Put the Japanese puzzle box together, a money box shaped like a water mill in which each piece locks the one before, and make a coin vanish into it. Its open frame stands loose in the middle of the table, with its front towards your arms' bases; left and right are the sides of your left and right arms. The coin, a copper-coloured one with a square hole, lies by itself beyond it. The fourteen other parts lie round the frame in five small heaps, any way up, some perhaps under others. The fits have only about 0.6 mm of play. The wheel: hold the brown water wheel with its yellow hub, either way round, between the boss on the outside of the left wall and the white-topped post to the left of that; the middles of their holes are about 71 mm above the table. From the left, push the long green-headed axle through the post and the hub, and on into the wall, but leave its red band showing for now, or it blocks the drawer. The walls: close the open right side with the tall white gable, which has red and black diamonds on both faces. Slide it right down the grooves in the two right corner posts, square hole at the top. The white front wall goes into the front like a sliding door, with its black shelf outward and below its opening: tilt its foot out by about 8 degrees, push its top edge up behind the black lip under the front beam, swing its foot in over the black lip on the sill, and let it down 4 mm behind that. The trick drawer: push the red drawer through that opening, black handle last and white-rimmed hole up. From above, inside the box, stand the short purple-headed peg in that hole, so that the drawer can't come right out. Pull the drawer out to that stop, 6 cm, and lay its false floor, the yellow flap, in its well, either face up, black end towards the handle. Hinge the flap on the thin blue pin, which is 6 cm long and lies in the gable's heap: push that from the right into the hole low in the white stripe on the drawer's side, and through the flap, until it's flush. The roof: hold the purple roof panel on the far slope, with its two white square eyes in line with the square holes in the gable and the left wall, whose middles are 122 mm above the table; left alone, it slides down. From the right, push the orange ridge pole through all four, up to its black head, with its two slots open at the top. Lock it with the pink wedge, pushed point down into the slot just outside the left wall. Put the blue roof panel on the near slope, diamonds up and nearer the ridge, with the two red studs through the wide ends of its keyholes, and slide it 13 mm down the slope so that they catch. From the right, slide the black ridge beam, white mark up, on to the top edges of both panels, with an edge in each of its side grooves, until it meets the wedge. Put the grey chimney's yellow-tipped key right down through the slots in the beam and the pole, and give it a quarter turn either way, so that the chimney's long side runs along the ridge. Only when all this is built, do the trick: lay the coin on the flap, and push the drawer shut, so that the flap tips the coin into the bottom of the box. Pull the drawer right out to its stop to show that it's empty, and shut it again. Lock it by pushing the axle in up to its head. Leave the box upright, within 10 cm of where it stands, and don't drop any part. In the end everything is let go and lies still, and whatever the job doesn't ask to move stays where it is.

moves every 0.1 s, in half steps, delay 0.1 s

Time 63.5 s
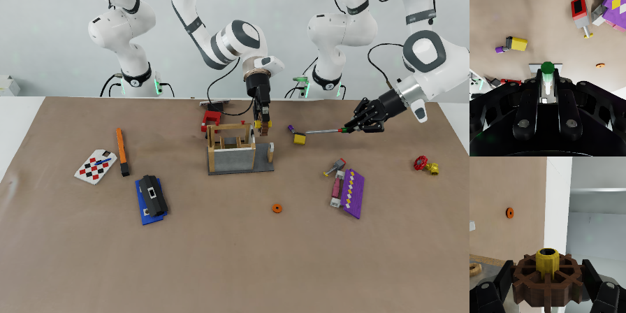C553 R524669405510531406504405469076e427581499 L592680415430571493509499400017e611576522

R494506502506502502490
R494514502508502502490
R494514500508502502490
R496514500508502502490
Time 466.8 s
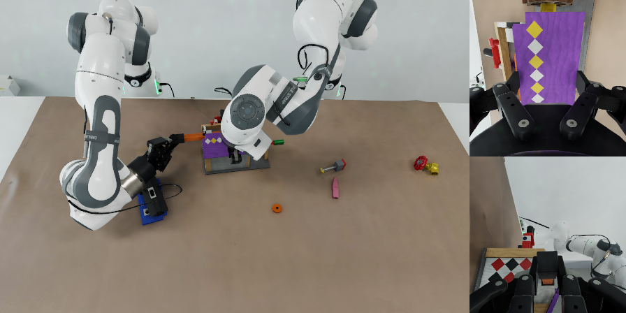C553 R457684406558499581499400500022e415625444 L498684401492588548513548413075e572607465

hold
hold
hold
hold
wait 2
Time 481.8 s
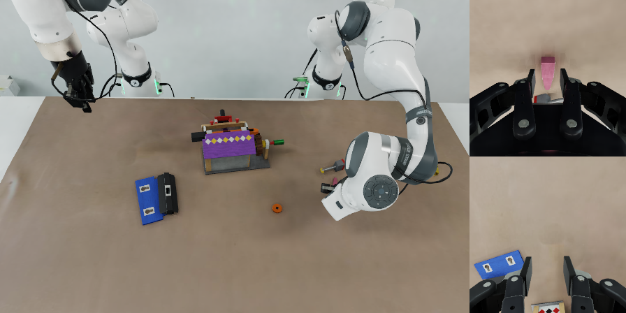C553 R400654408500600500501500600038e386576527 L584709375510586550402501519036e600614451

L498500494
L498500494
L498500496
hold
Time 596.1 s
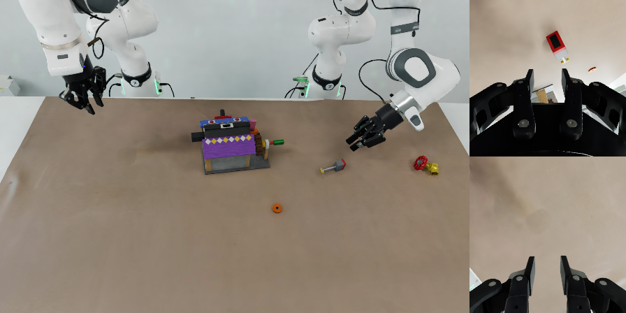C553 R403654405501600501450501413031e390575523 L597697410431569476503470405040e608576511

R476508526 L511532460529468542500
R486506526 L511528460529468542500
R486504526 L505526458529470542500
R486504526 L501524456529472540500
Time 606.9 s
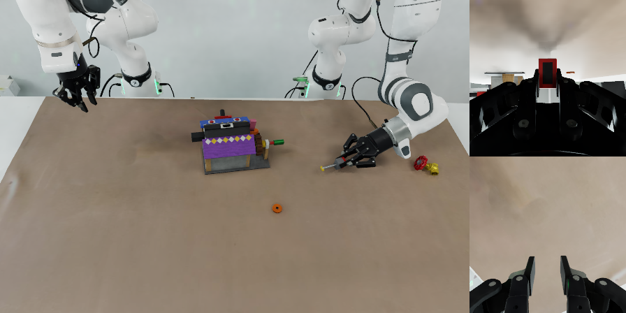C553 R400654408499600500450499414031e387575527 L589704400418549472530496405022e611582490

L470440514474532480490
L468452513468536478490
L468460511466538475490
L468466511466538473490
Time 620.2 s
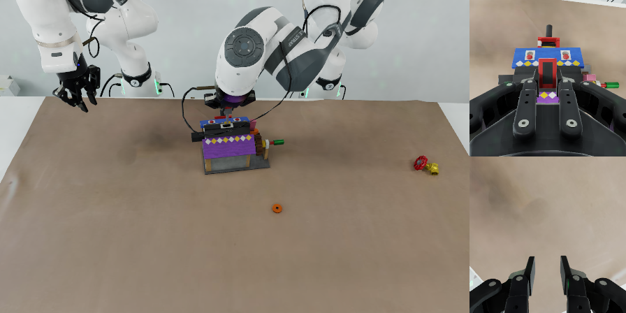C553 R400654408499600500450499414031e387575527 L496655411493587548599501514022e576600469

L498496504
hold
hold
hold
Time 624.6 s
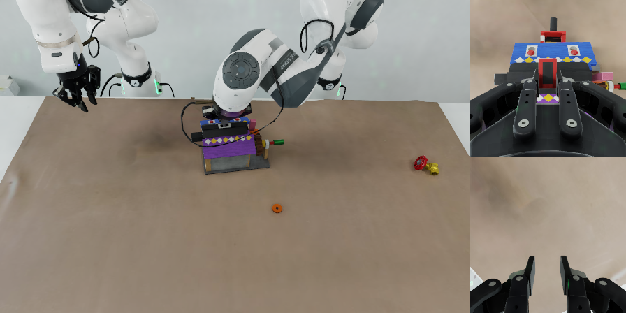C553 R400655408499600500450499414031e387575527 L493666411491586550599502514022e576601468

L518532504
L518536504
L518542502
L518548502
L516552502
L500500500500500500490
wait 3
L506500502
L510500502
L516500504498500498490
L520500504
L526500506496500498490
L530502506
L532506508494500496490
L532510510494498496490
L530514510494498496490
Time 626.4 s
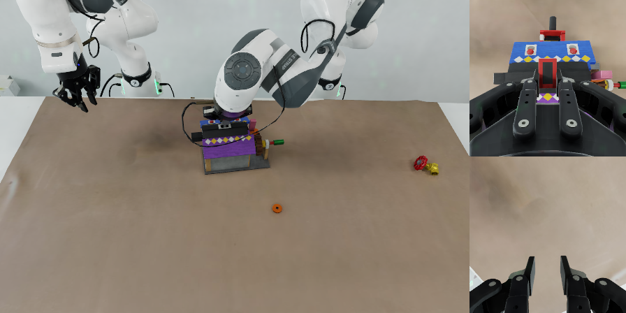C553 R400655408499600500450499414031e387575527 L494666411491587549599503514022e576601468

L528520510496500496490
L528524508
L528530508
L528534508
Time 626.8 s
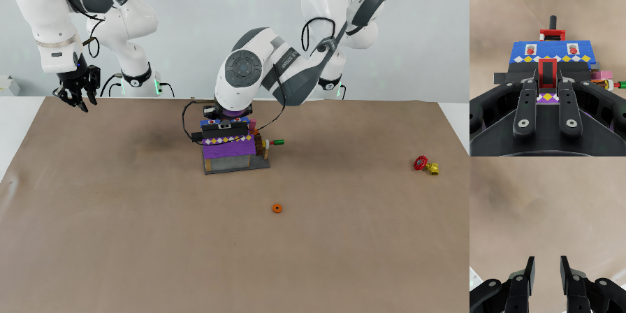C553 R400655408499600500450499414031e387575527 L494666411490587548599503514022e577600469

L528540508
L526544508
L522550506
L520554506
L518558506
L514564504
L500500500500500500490
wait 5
L502494500
L504488500498500498490
L504486500
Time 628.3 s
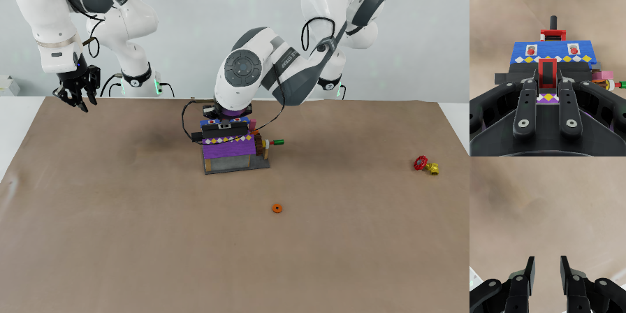C553 R400655408499600500450499414031e387575527 L493665411490587548599504513022e577600469

L506482500496500498490
L508480500494498496490
L510480502494498496490
L512478502494498496490
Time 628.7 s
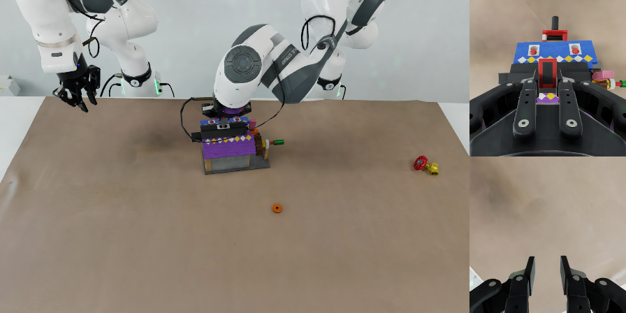C553 R400655408499600500450499414031e387575527 L493664410490588547599505513022e577600469

L514476504494498494490
L516474504494498494490
L516472504492498494490
L516470504492496494490
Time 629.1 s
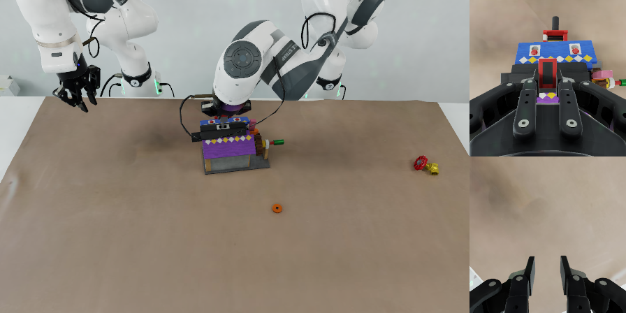C553 R400655408499600500450499414031e387575527 L493662410490588546599505512022e577599470

L516474504492496494490
L518474504492496492490
L518474504492496492490
L518476504492498492490
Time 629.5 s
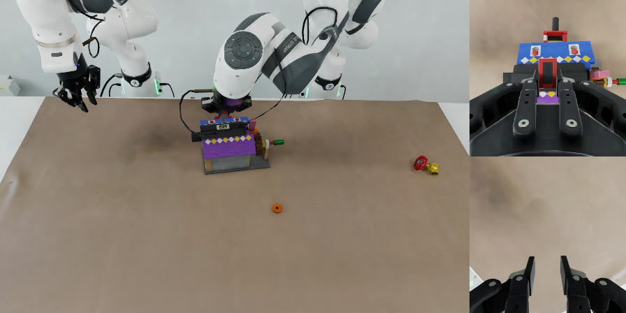C553 R400655408499600500450499414031e387575527 L493659410490589544599505513022e577598471

L516474504492498494490
L516474506494498494490
L514476508494496494490
L516476508494496492490
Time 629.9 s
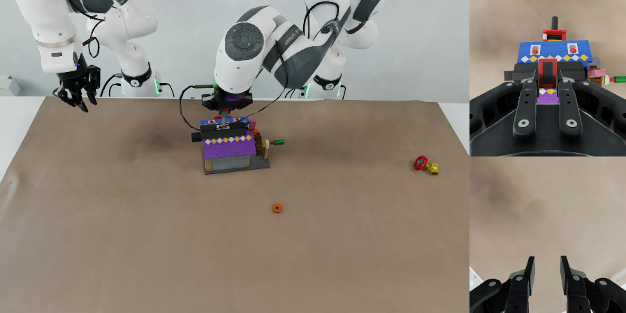C553 R400655408499600500450499414031e387575527 L493656410490590542599505513022e577597472

L516474508494496492490
L516476508494498492490
L514480508494498492490
L512486508496498494490
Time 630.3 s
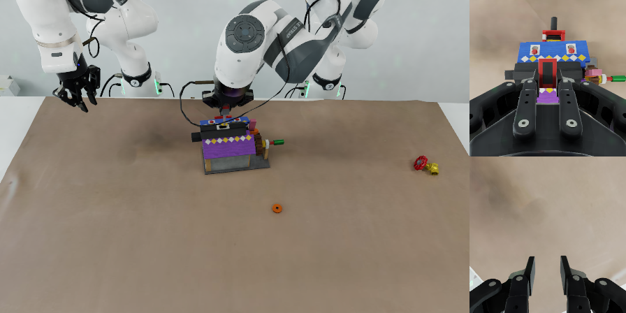C553 R400655408499600500450499414031e387575527 L494654410490591541599505513022e577597472

L510490510496498494490
L510492510496498494490
L512492510496498494490
L510494508496498494490
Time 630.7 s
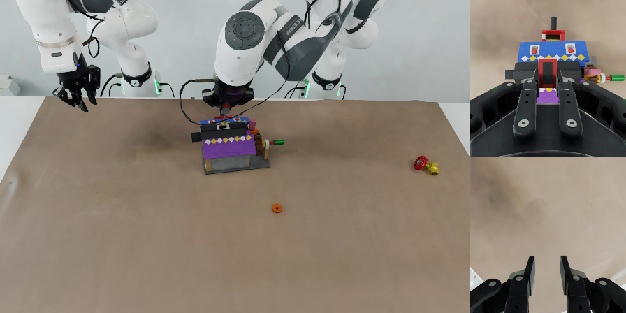C553 R400654408499600500450499414031e387575527 L494653410491591540599504513022e577596473

L510496508
L508500506
L508504504
L506506502
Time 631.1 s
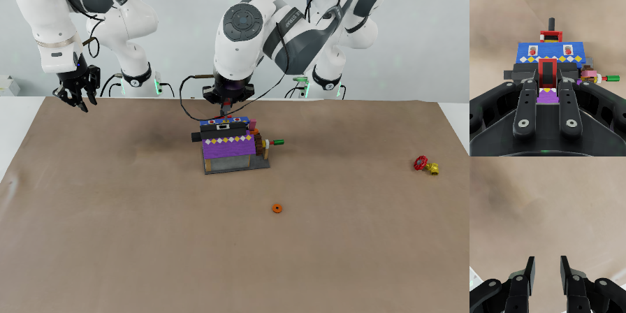C553 R400654408499600500450499414031e387575527 L495652411493592539599502513022e578595474

L504506498
L500504496
L498502496
L496500496
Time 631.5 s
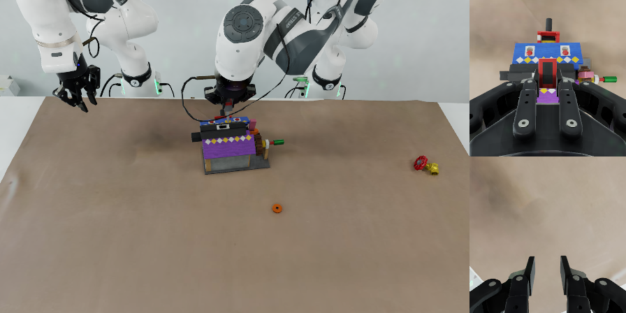C553 R400654408499600500450499414031e387575527 L496653411493592539599501514022e578595475

L494500498
L496500500
L496500500
hold
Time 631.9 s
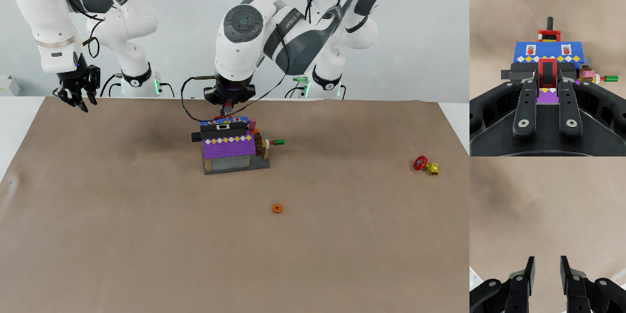C553 R400654408499600500450499414031e387575527 L495653411493592539599502514022e578595475

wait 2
L500504500504500502490
L498508500508500502490
L498508502508500502490
L496506502508500502490
L494504502508500502490
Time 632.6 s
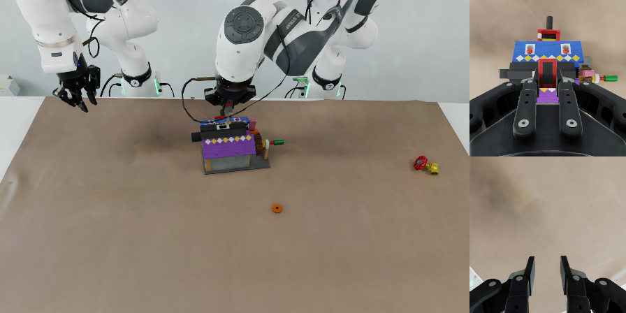C553 R400654408499600500450499414031e387575527 L496654411493592539599501514022e578595475

L494504502508502504490
L494504504508502504490
L494504504508502504490
L494502502506500502490
L496500498
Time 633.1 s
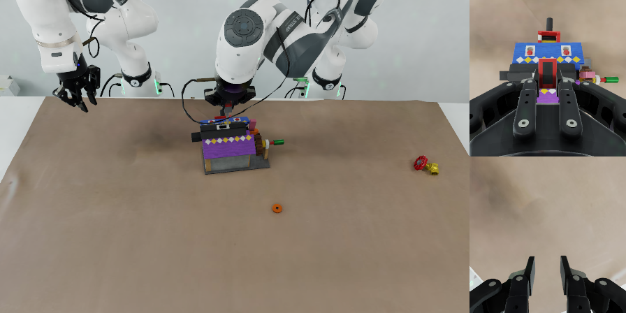C553 R400654408499600500450499414031e387575527 L496654412493591541599502514022e578595474

L496496496
L498494496
L498494496
L498496498
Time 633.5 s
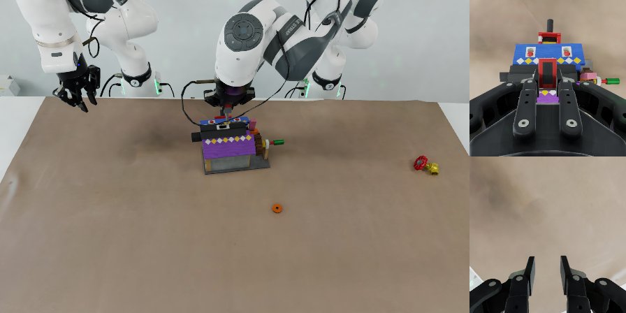C553 R400654408499600500450499414031e387575527 L495654411492591542599502514022e577596473

hold
hold
L498506502
L498510502
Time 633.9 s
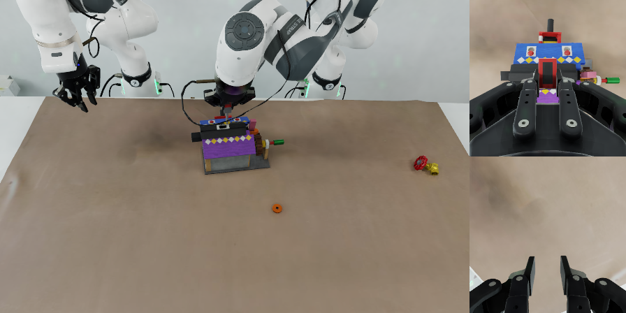C553 R400654408499600500450499414031e387575527 L495654411492591542599502514022e577596473

L498510502
L498508502
L498506502
L498504502
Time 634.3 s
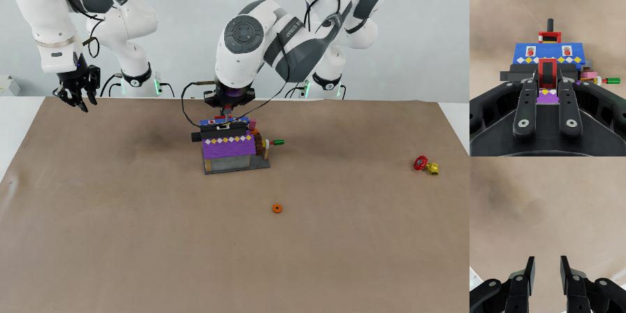C553 R400654408499600500450499414031e387575527 L495655411492590542599502514022e577597473

L498502502
hold
hold
hold
L502504502
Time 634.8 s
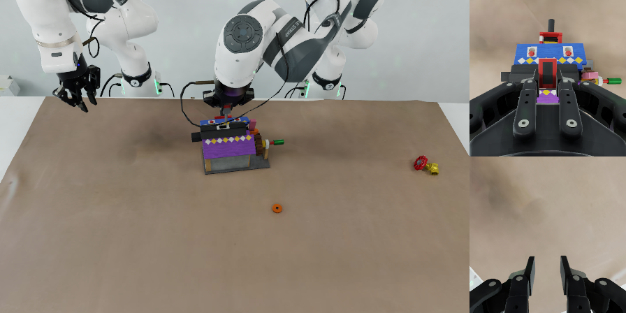C553 R400654408499600500450499414031e387575527 L495655411492590542599502514022e577597473

L502504502
L504502502
L504500502
L504498502
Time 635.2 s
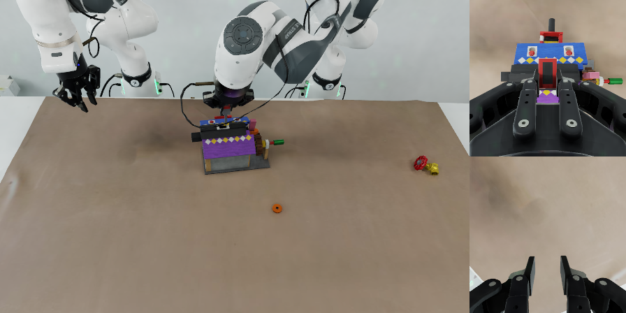C553 R400654408499600500450499414031e387575527 L495656411492590542599502514022e577597473

L504496502
L502496502
L502496502
L502498502
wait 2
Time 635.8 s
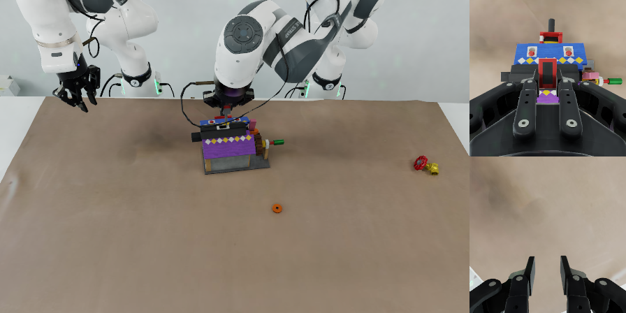C553 R400654408499600500450499414031e387575527 L495655411492590542599502514022e577596473

hold
L502504498
L502506498
L502508498
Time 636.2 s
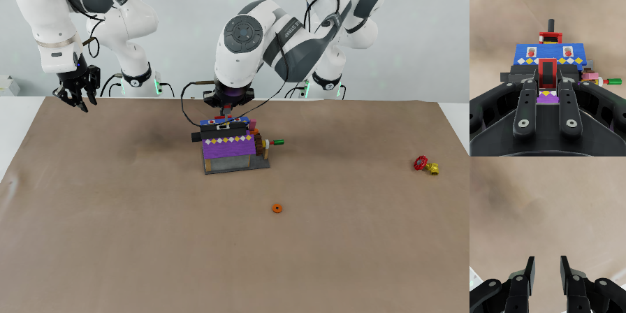C553 R400654408499600500450499414031e387575527 L495656411492591542599502514022e578596473

L502508498
L500506498
hold
hold
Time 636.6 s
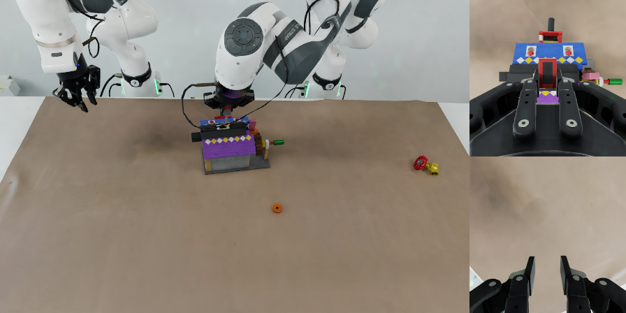C553 R400654408499600500450499414031e387575527 L495657411492590542599502514022e578596473

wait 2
L500504498
L500508498
L500512498
L502516498
L502520498
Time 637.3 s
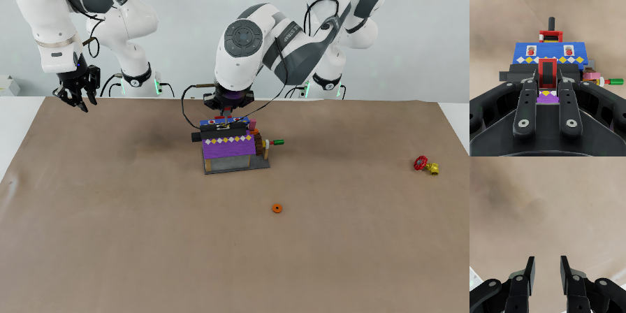C553 R400654408499600500450499414031e387575527 L495658411492591542599502515022e578596473

L502522498
L502524498
L504530498
L504536498
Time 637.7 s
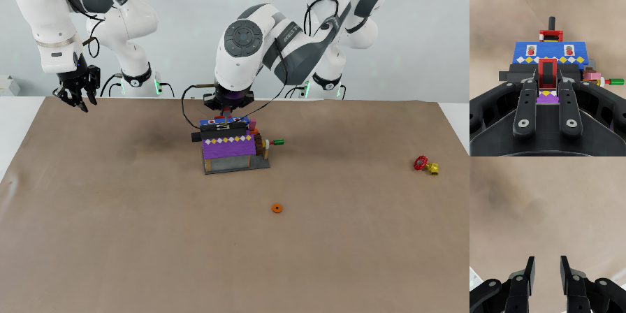C553 R400654408499600500450499414031e387575527 L495658411492591541599502515022e578596474

L504538498
L504544498
L504550498
L504554496
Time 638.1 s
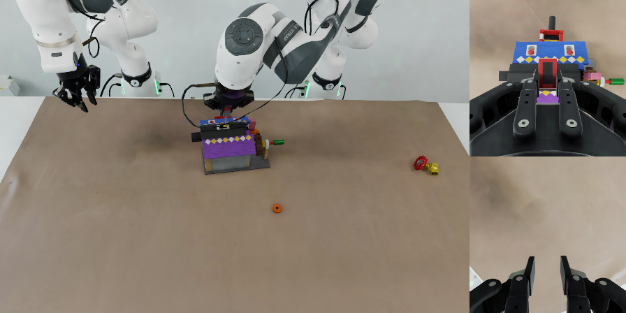C553 R400654408499600500450499414031e387575527 L495658411491591540599503515022e578595474

L504560496
L500500500500500500490
hold
hold
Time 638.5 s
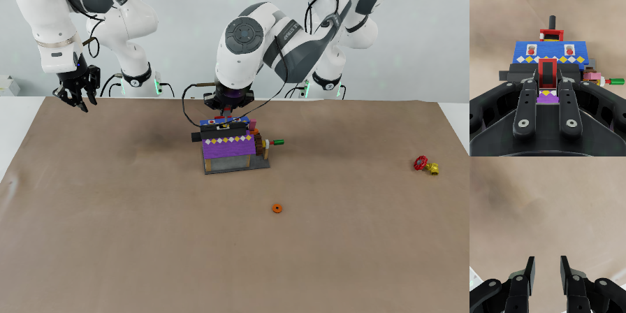C553 R400654408499600500450499414031e387575527 L495658412491591540599503515022e578595475

hold
L500494500502500500490
L500488500504502500490
L500488500
L500482500508502500490
L500476498510502502490
L498476496510502502490
L494476494510502502490
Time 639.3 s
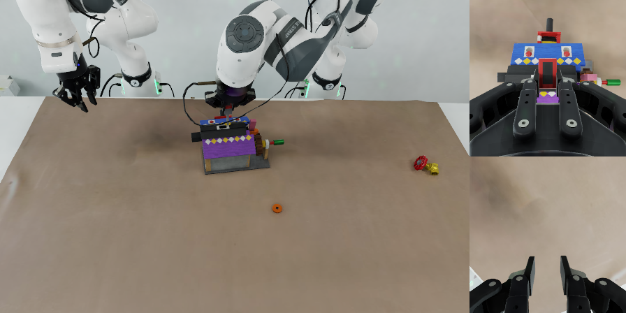C553 R400654408499600500450499414031e387575527 L496656412493591541599501515022e578595475

L488478494512502504490
L486484494512502504490
L482490494510502504490
L482494494510500504490
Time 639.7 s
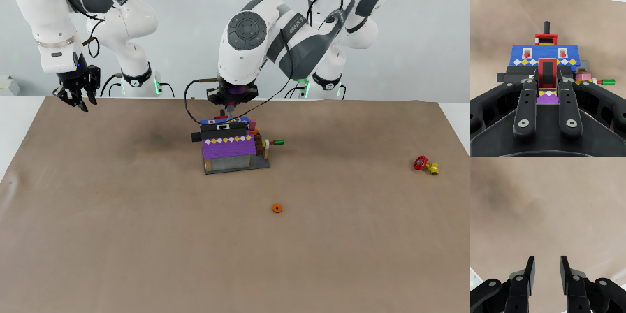C553 R400654408499600500450499414031e387575527 L497653412493590543599501514022e578596473

L482496496508500504490
L482496498508500504490
L484494500508500504490
L484494496506500504490
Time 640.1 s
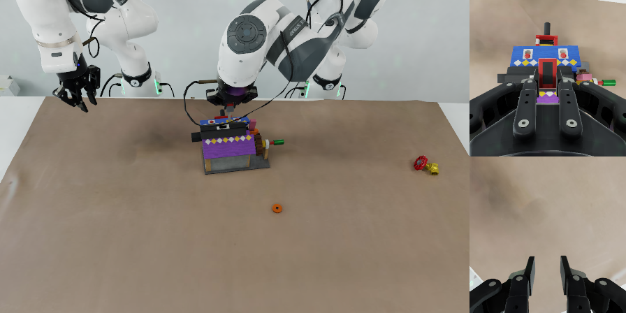C553 R400654408499600500450499414031e387575527 L497654412493589545599501514022e578597472

L486492492
L490490492
L494490496
L498492500
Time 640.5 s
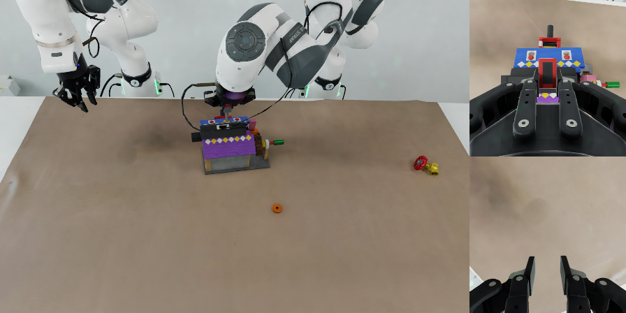C553 R400654408499600500450499414031e387575527 L495653411491588547599503514022e577599470

L500496502
hold
L502502504
L504502502
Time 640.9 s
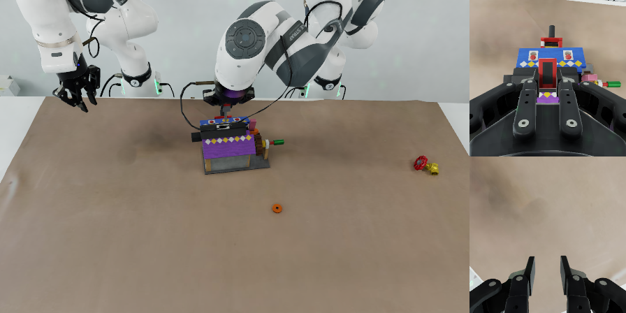C553 R400654408499600500450499414031e387575527 L494653411491588547599503514022e576600470

L504502500
L506502500
L506502500
L506502500
L506502500
L506502500
L504502500
L504500502
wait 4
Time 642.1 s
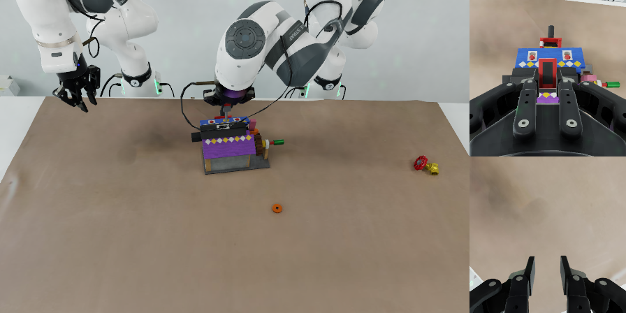C553 R400654408499600500450499414031e387575527 L495653412491588547599502514022e577599470

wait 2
L498502498
L498502498
L498508500
L498512504504500500490
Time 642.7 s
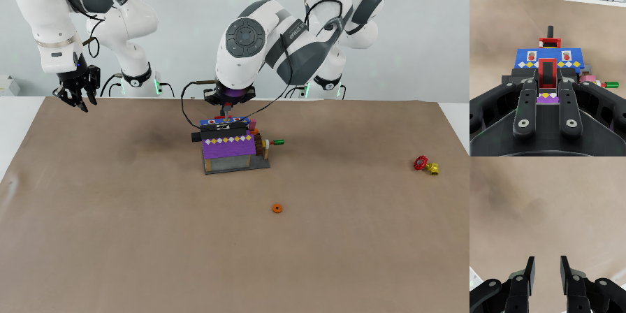C553 R400654408499600500450499414031e387575527 L495653412491588546599502514022e577599470

L500510504
L500506502
hold
hold
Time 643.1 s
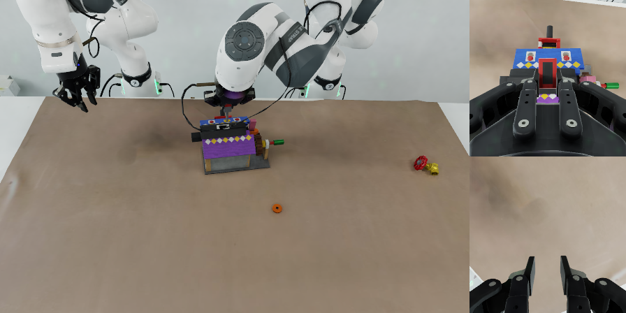C553 R399654408499600500450499414031e387575527 L495654412492588547599501514022e577599470

hold
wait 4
L496504500
L496510500
L496510498
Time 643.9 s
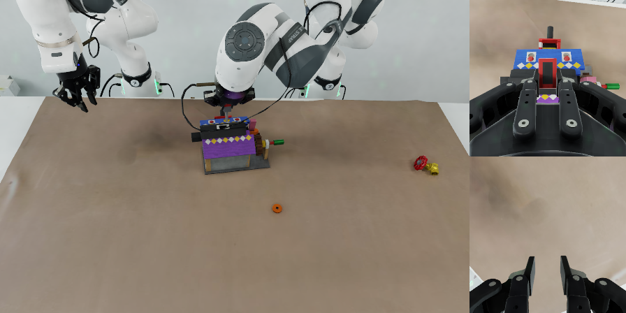C553 R399654408499600500450499414031e387575527 L495654412492588548599502514022e577599470

L496508498
L496506498
L498502498
L498502498
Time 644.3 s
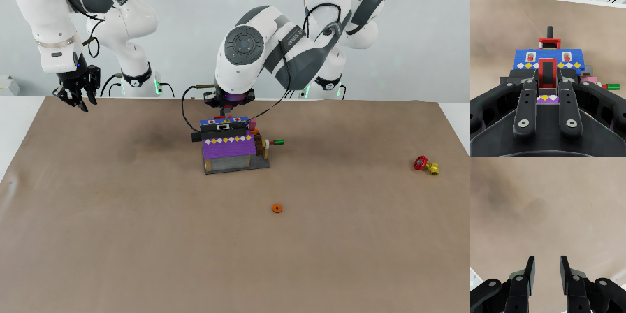C553 R399654408499600500450499414031e387575527 L495655412492587548599501514022e577599470

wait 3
L498506498500500504490
L498510498
L500510500
L502508502
L504504502
